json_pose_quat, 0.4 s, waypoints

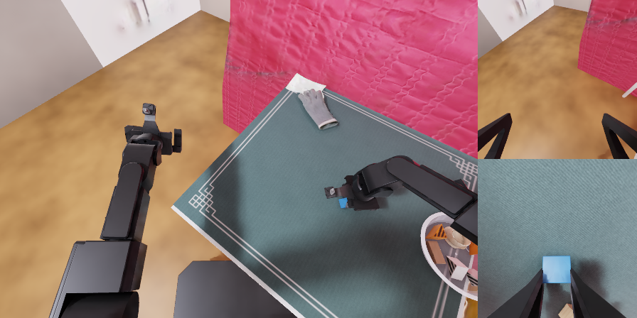R 433 -324 17, -1 0 -100, 100 2 -1, 27. L 612 260 149, 84 8 -54, 1 -99 -14, 99. Base. Camera 218 26 667, 50 -1 -87, -1 -100 1
{"right": {"position": [0.433, -0.324, 0.017], "rotation": [0.002, -0.698, -0.716, 0.003], "gripper": 0.027}, "left": {"position": [0.612, 0.260, 0.149], "rotation": [0.062, -0.878, 0.031, -0.474], "gripper": 0.099}, "base": [0.000, 0.000, 0.000]}

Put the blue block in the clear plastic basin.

{"right": {"position": [0.434, -0.318, 0.026], "rotation": [0.001, -0.703, -0.711, 0.006], "gripper": 0.017}, "left": {"position": [0.612, 0.261, 0.149], "rotation": [0.063, -0.877, 0.031, -0.475]}}
